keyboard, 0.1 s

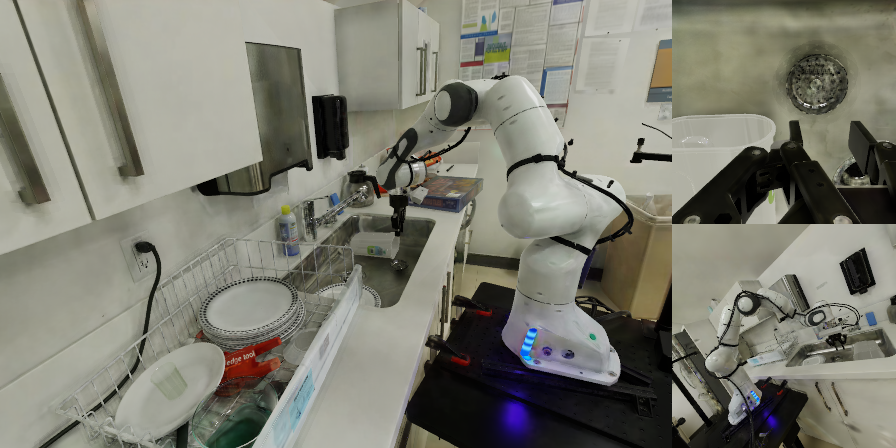R 217 566 1272, 1 100 0, -42 1 -91, 39. Camera 597, -3 37 93, 100 8 0

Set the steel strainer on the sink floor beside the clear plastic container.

-
